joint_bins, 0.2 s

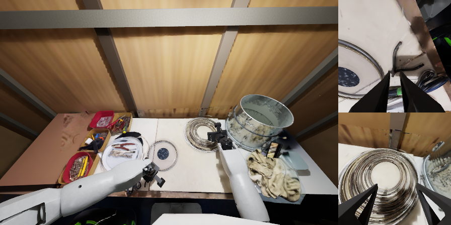R joints 6 -9 1 97 1 -39 1, 594 -289 124, 78 -8 -62, 3 -99 17, 89. L joints 23 54 -73 -111 -43 21 67, 317 183 44, 1 0 -100, -78 62 0, 23. Torso joints -100. Base. Camera 156 62 861, 66 1 -75, 0 -100 -1

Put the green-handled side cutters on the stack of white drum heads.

128 128 128 128 128 128 128 252 128 128 128 128 128 128 128 68 128 128 128 128
